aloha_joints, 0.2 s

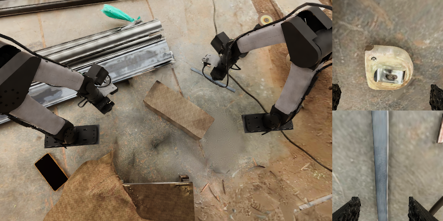R joints 29 120 57 -28 -1 -26, 274 -258 50, -1 0 -100, 81 -58 -1, 49. L joints -30 100 25 -17 0 15, 157 319 51, -2 0 -100, -71 -70 1, 88. Camera -88 65 828, 24 -6 -97, -8 -100 4
[-0.517, 1.738, 0.438, -0.289, -0.005, 0.266, 0.94, 0.509, 2.088, 0.997, -0.486, -0.012, -0.448, 0.52]

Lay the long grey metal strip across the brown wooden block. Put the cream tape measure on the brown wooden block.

[-0.520, 1.771, 0.431, -0.236, -0.007, 0.264, 0.96, 0.515, 2.109, 0.986, -0.450, -0.011, -0.444, 0.53]
